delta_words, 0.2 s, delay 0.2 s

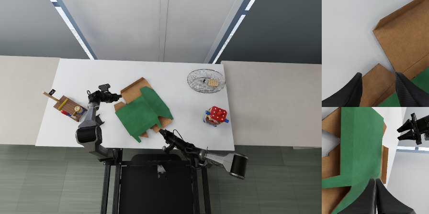R 28 946 156, -71 43 56, -33 -90 27, 0. L -302 997 400, 21 92 32, 97 -24 8, 42. Camera 1108, 3 95 32, 100 -3 0

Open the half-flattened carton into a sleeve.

R right 0 tipaway 0 L left 24 down 8 near 38 tipnear 3 ccw 12 tipright 13 open 1
